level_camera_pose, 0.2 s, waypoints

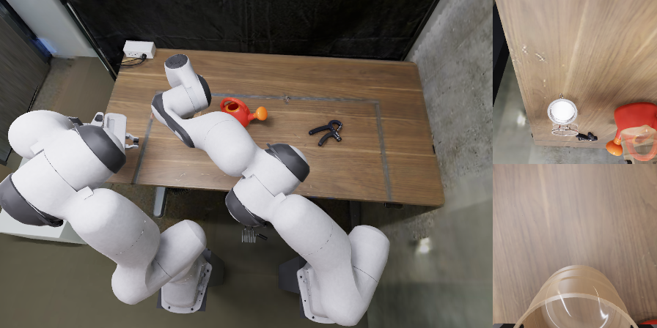R -205 932 600, 1 100 -1, 24 1 97, 58. L -407 913 465, 86 50 9, -11 0 99, 9. Camera 1100, 0 92 38, 100 0 0
R449733400501600499524501597058 L398728366586550509489500599009

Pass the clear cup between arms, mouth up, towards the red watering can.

R448751402500600500513500599056 L398728366587549509489500599010
